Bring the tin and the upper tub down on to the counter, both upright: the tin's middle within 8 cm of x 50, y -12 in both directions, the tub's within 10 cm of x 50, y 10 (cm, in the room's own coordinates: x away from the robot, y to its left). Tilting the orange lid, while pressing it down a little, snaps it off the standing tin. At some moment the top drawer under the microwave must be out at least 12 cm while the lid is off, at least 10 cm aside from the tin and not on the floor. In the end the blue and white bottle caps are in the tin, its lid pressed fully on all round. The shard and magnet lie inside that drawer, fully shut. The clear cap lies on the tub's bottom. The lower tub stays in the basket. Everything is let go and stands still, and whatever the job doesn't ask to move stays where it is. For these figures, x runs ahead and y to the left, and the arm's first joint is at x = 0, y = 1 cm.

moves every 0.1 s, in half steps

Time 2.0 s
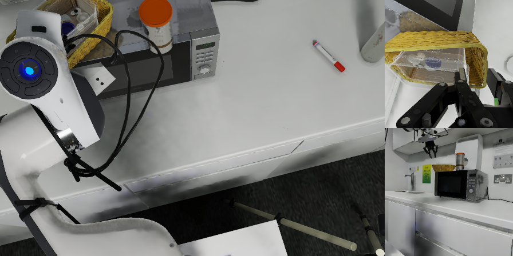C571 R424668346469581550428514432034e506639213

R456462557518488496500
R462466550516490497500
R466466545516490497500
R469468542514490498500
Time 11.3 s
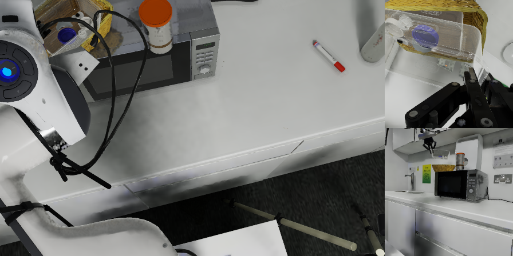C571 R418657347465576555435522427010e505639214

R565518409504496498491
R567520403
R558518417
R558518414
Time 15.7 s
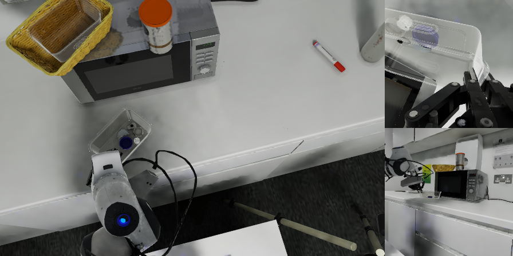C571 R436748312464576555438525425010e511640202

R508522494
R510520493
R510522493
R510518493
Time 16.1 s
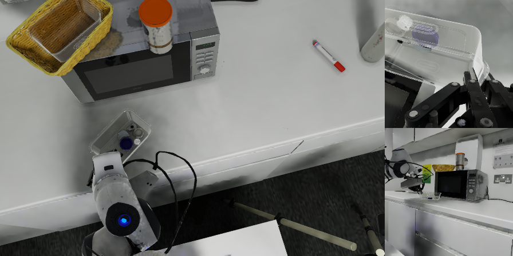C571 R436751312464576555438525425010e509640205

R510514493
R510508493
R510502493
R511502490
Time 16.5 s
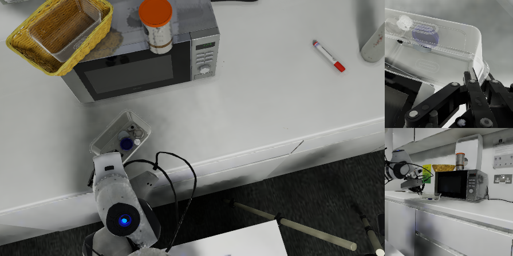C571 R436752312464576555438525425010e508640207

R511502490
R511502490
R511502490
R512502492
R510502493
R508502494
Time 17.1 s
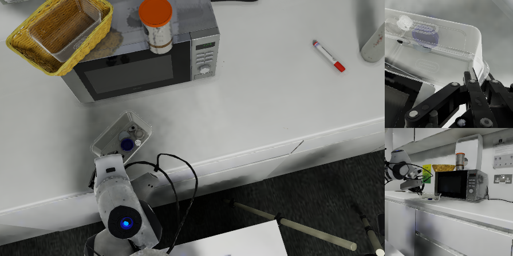C571 R437752312464575556438525426010e507640207

R506500495
R506500495
R505500496
R505500496
R505500496
R505500496
R505500496
R505500496
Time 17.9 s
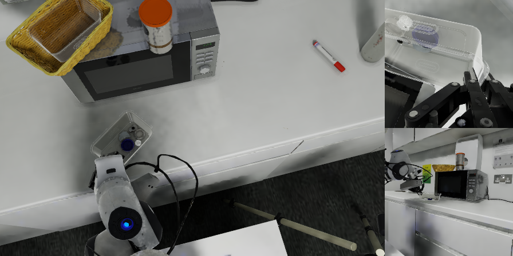C571 R437752311464574556438526426010e507640207

R505500497
R505500497
R504498498
R504498498
R504498498
R504498498
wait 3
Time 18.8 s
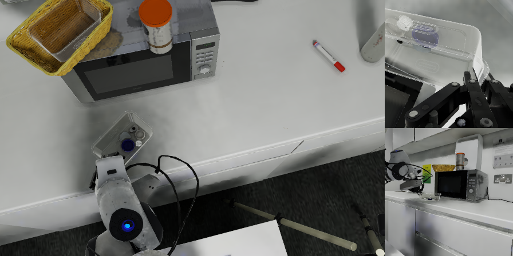C571 R437752311464574557437526426010e507640206

hold
hold
hold
hold
hold
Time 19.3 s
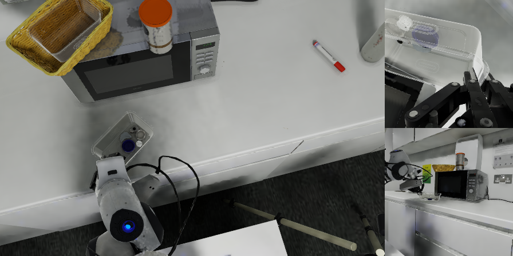C571 R437752311464574557437526426010e508640206

R498500501500498500519
R498500501500498500519
R498500501500498500518
R495500498499498498509
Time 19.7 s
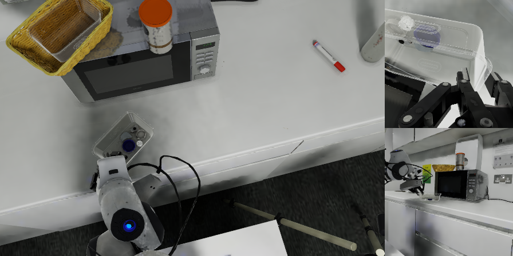C571 R438752311464574557437525427028e508640206

R494502496
R494502496
R494502496
R494502496
R494502496
R494502496
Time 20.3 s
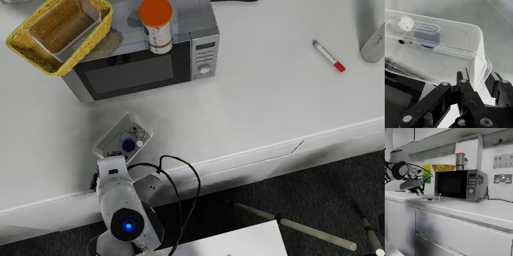C571 R438752311464574557437525427028e508640206

R495502498
R495500498
R492468493
R490438483
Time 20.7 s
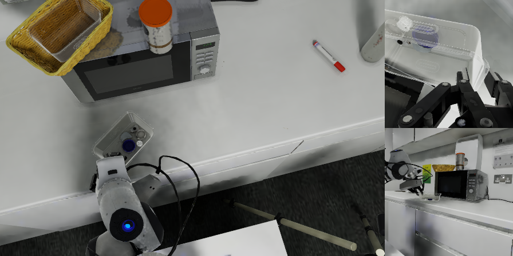C571 R438752310465575556437525426028e509640203

R496400487501502502500
R506374488500506504500
R527358505499514507500
R546354522497520508500
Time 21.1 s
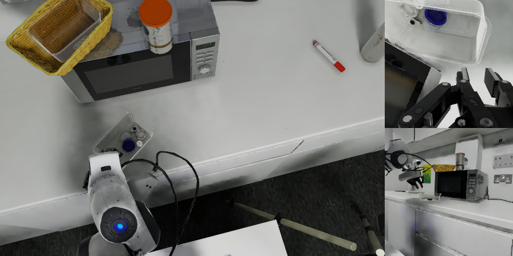C571 R438736310466575556435525428028e517645188

R560354538495524509540
R568358549494526510540
R569362556494526510540
R568366558491526509540
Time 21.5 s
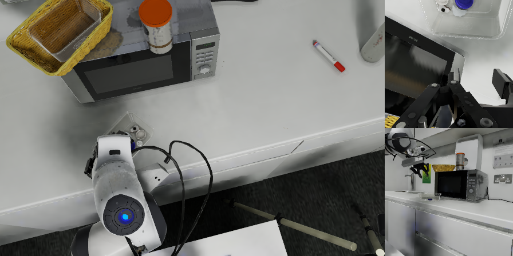C571 R448715315469575559426520435052e521651176

R564368560491526509540
R564368563490526507531
R564368564490528507522
R566370568492528506513
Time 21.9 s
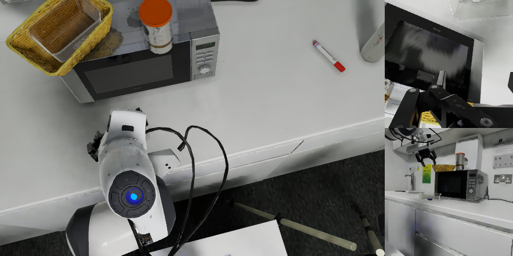C571 R458695321473576559418514444085e519652173

R567370574491528504505
R567374579491528504500
R565380593489530505500
R565386606487530506500
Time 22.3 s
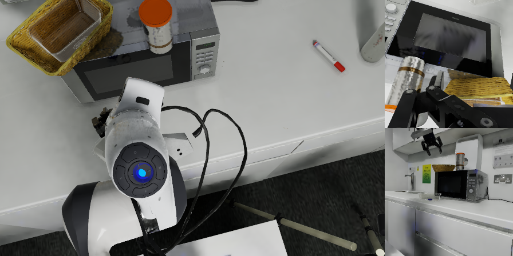C571 R466677326477576560412510453087e516651175

R564398627487532504500
R562408643487532504500
R546442622488524503500
R536462620490520503500
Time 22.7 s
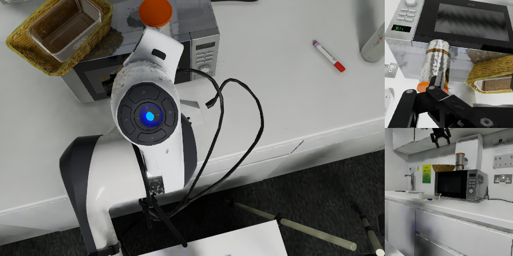C571 R475662338482578560406505465087e511645186

R531476618490520503500
R531478616492520502500
R529482601494518501500
R526488596494516501500
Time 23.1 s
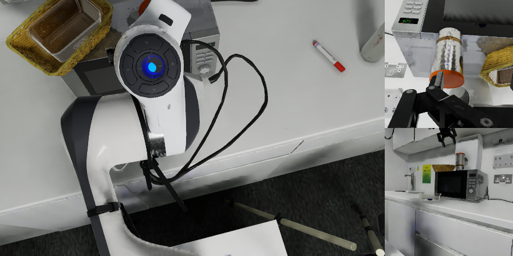C571 R478658350485580558404502472087e509641198

R523496589494514501500
R522498583496512500500
R521502576496512500500
R520504570495510498500
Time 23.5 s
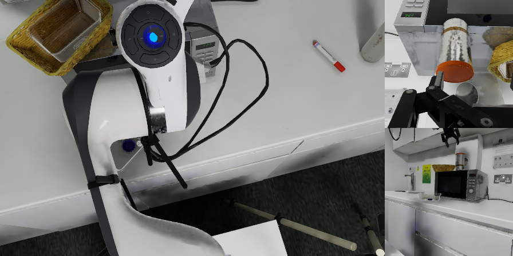C571 R480656358486581557403500477087e508640207

R519504562496510497500
R519504558496510497500
R517506554497510499500
R519506553497508499500
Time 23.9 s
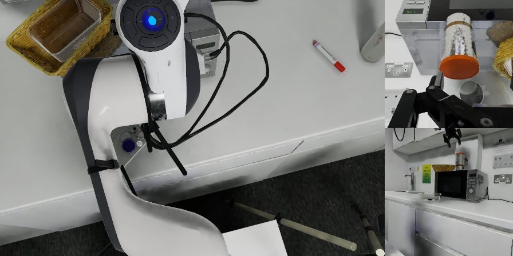C571 R480656362487581557402500479087e507640211

R519508553497508499500
R518508547497508499500
R516510541497506499500
R515510535498506496500
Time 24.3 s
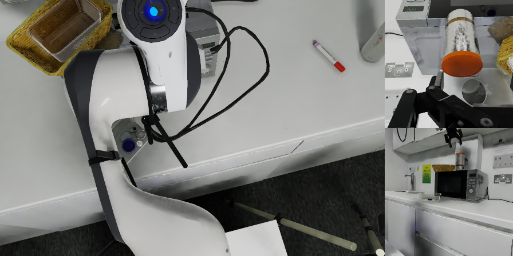C571 R481655364487581557402499480087e507639213

R514510533498506496500
R515510531498506496500
R513510531
R513512531
R513512531
R513512531
R512512530
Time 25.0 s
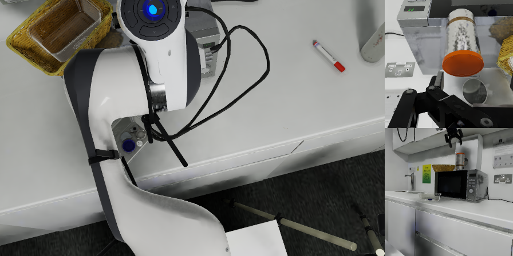C571 R481655364488582557402499481087e507639214

R512512530
R509512529
R510508524
R509506522
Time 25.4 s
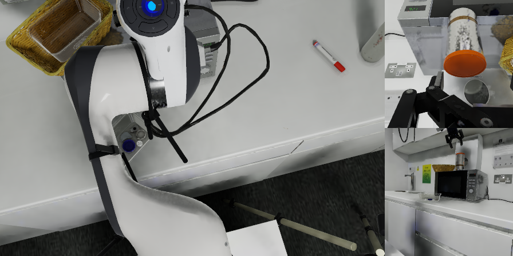C571 R481656366489582556402500481087e507639215

R510506520
R509506518
R509506518
R509506518
R509506518
R509508518
R509508518
R508508516
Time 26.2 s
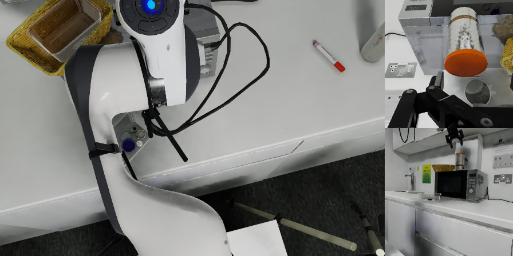C571 R482656366489582556402500482087e507639215

R507506514
R507504514
R506502513
R506502513
R506504513
R506504513
R506506513
R506504513
R506504513
R506504513
R508504512
R508526525
R506542535
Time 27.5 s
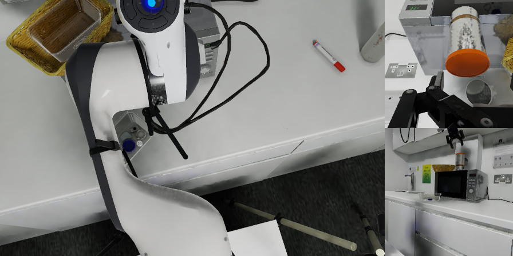C571 R482657367490582556402500482087e507639217

R505552542
R505542538
R503540534
R504534527
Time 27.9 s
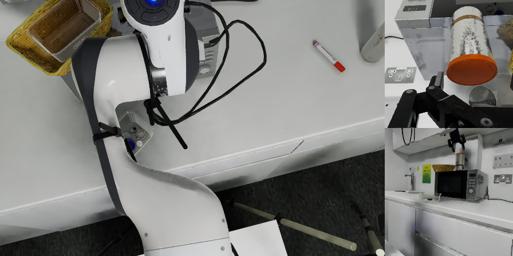C571 R482663372490583555402500482087e506640221

R502530523
R504524518
R503522516
R503520516
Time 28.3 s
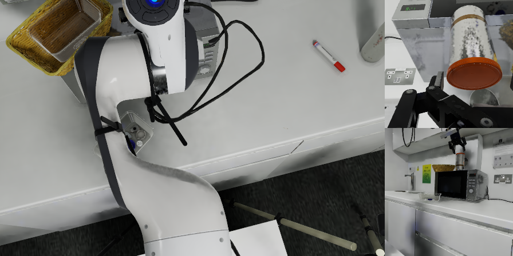C571 R482666374490583555402500482087e506640222

R503520516
R503522516
R502524517
R502522517
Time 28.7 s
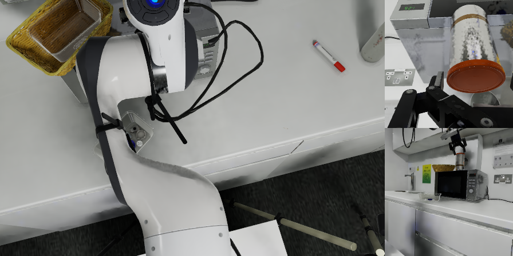C571 R482668375490583555402500482087e506640223

R502518514
R503514510
R503510507
R503508505
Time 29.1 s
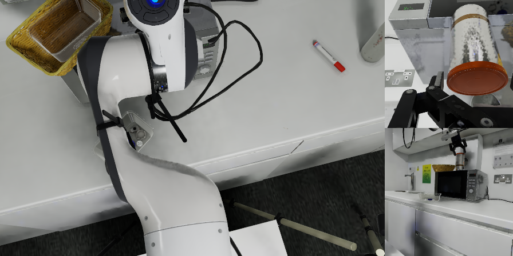C571 R482669376490583555402500483087e506640224

R503508505
R503508505
R502508504504500500473
R503506501503500501473
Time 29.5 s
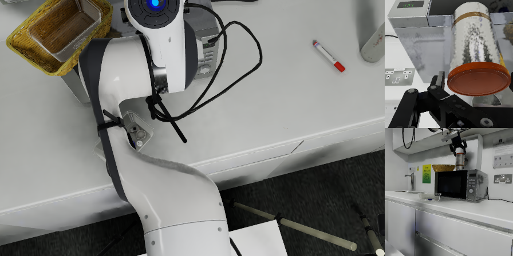C571 R482670377490582556402500483081e506640224

R504502498502500499475
R502500495500500500484
R502500495500500500484
R502500495500500500484
R502500495
R502500495
R502500495
R502500495
R502500495
R502500495
hold
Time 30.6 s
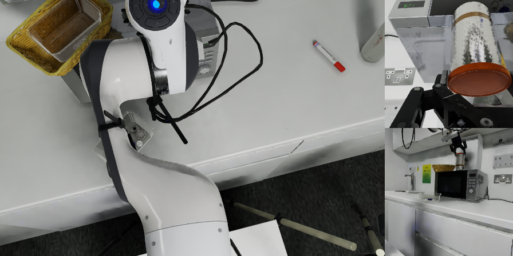C571 R482670377490582556401500483077e506640223

hold
hold
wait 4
R501470493
R505442487
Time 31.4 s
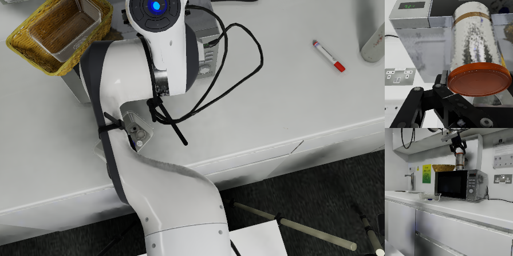C571 R482669376490582557401500483077e506640222

R526438467500506500490
R546442449498510501490
R561456437498512501490
R571474430497514499490
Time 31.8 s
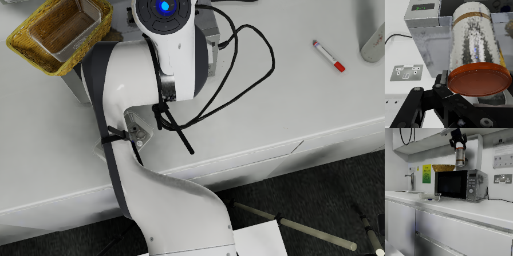C571 R488661371492581558401500486077e507639217

R575490426497516499490
R577500421497518499490
R558502436497514499490
R555508435497514499490
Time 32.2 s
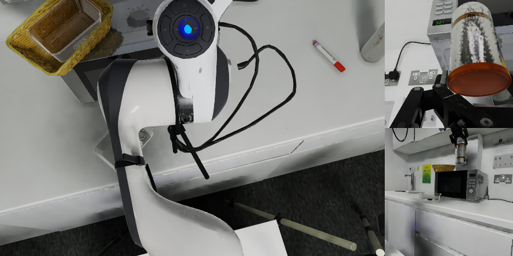C571 R497661363496581558400500492077e508640209

R557514435498514501490
R566520430498516501490
R554516443498514501490
R545534451499512498490
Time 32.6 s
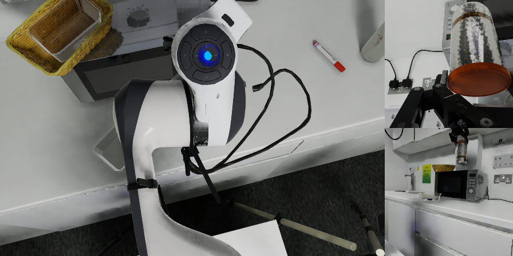C571 R506663354498582557400500498077e509641200

R536552460499510498490
R534572466502510499490
R526556476502508499490
R521562483502506499490
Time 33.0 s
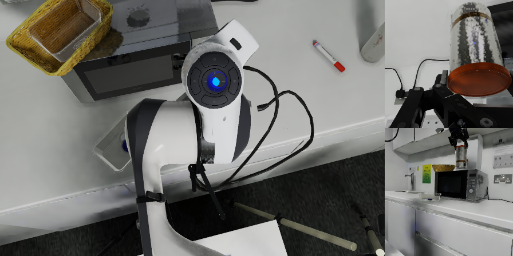C571 R511673349500583556400500501077e509642194

R514566489
R513576494
R512560497
R512562497
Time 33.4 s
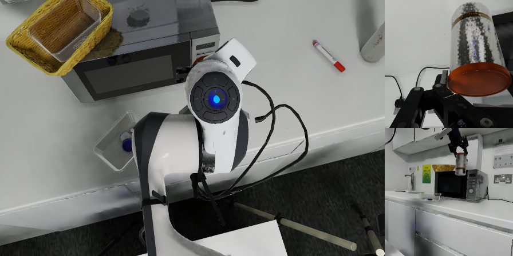C571 R512686348501583556400499502077e509643192

R512564497504504498490
R512574497505504497490
R512558497
R512562497
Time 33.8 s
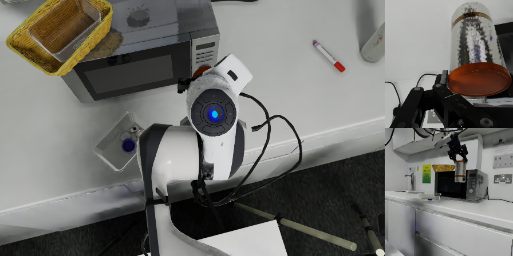C571 R512698347501583556400500502077e509643192

R512564497
R514572498
R515556499
R516560501
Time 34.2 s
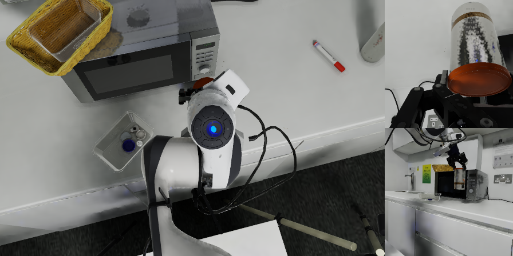C571 R512709346501582557400500502077e509643192

R516564506
R517576507
R516560510
R515560513
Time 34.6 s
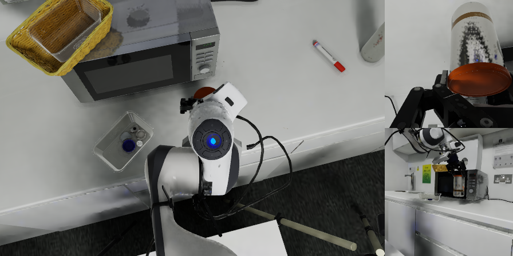C571 R513720344501582557400500502077e509642194

R514552515
R514548515
R514538515
R514530515
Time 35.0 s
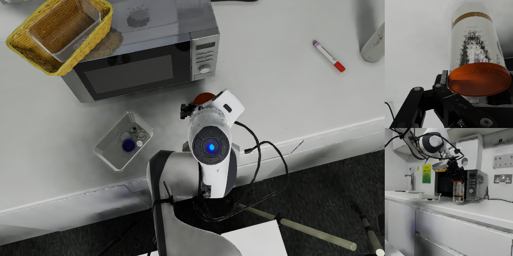C571 R513729344501582557400500502077e509641198

R514524515
R515518517
R517516516
R517510516
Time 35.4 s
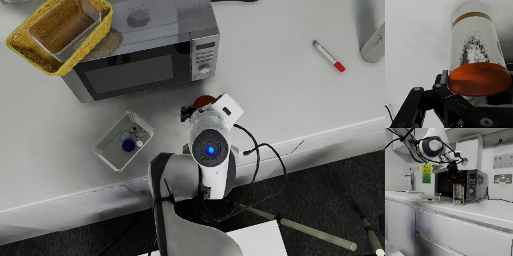C571 R513732344501582557400500502077e509641200

R515508517
R514508515
R514512515
R515514513
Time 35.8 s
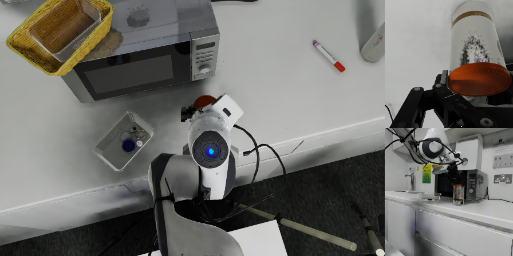C571 R513733345501582558400500502077e509641201

R515514513
R514514511
R514514511
R514514511
R514514511
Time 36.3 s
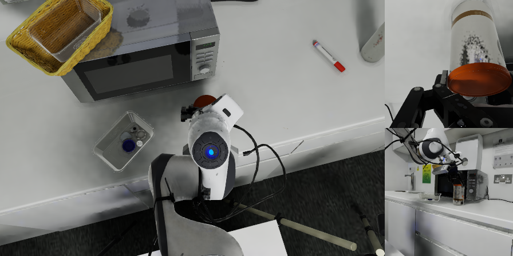C571 R513733345501581558400500502077e509641201

R514514511
R513514509
R512514507
R507514505
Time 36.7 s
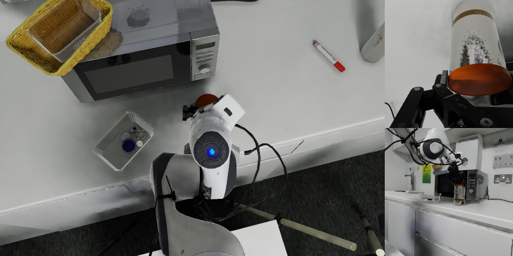C571 R514734346502581559400500503077e509640202

R505512502
R504512500
R504512500
R504512500
R504512500
R503512501
R503512501
R503512501
R503512501
R503512501
R502512499495500504490
R500512500496500511490
R497512499496500515490
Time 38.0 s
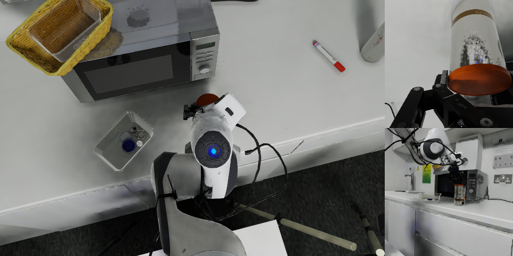C571 R514734346502581559400499504077e510640203

R493514499495500518490
R488514499496498520490
R483516497494496520490
R480516496494496520490
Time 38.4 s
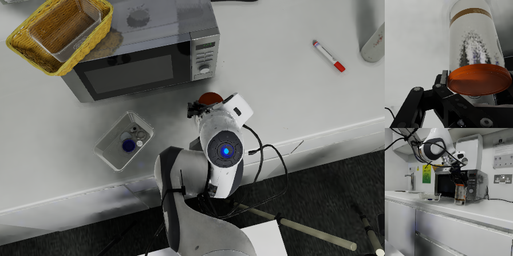C571 R516733347495580560401491505077e514641203

R477518493494496520490
R476520492494496516490
R475522490493494512490
R480508487493494508490
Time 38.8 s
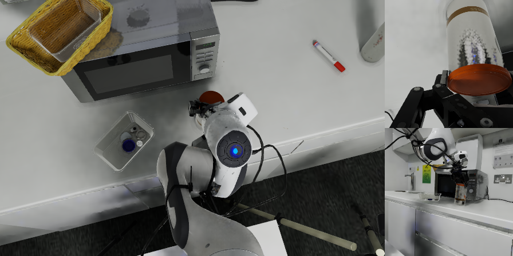C571 R516732348491579561401485505077e517641203

R487494486492494506490
R489476487492496506490
R489458487494496505490
R490458489495496504490
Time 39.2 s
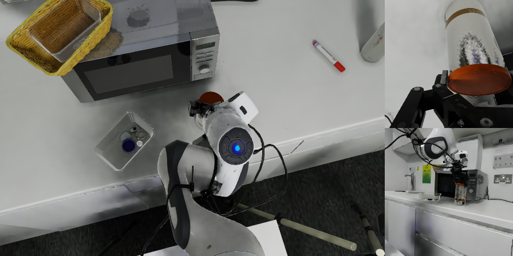C571 R516732347490581558401484505077e517641202

R492458493
R490462494
R489466496
R489468496
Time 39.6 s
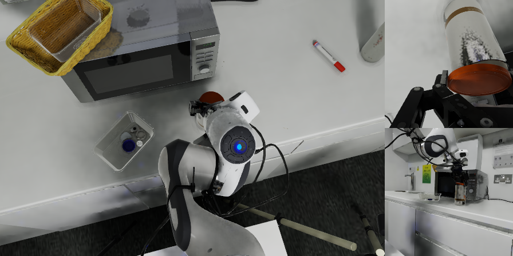C571 R516731347490581558401484505077e517641201

R489468496
R489468496
R489468496
R489468496
R492472497
R495480498
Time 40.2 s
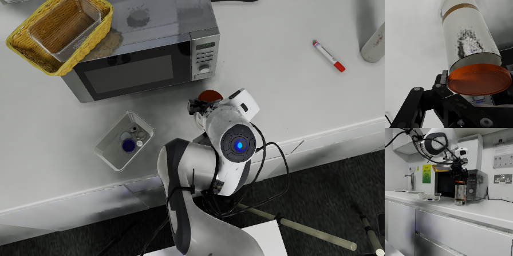C571 R515728346489581558401483504077e517641199

R496490497
hold
hold
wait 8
R529502506497506499490
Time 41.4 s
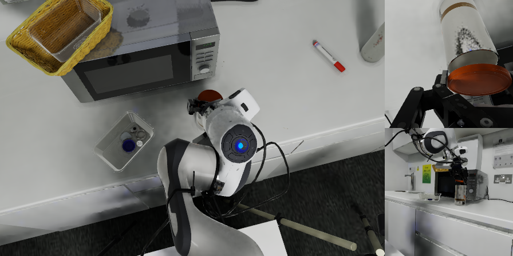C571 R515727346488581558401483503077e517642198

R559500512494512496490
R584498517490516494490
R598496524489518492490
R602496531489520490490
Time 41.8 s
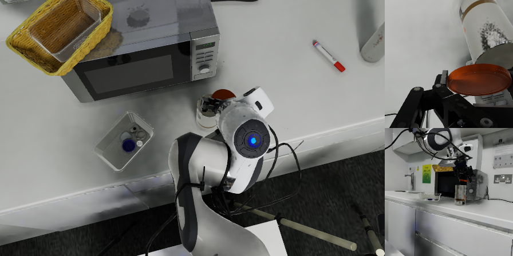C571 R524726346492582556402485509077e515641199

R600498532488520488490
R601500534488520488490
R601502534488520488490
R601502534488522488490
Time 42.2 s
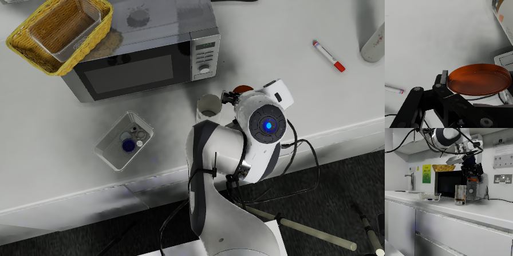C571 R540726349502586552403490521077e514640206

R602508533489522490490
R601514534489520490490
R600520532489520490490
R590542530489516490490
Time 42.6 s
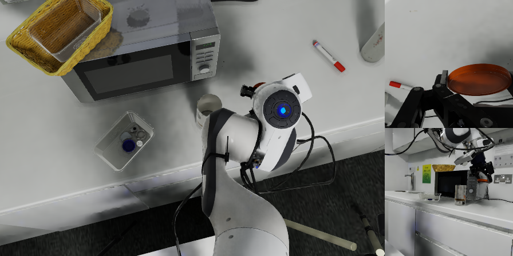C571 R554727352510588547405495530077e513640214

R580560528491514491490
R569572527492512493490
R554584525497508493490
R542590527499506494490
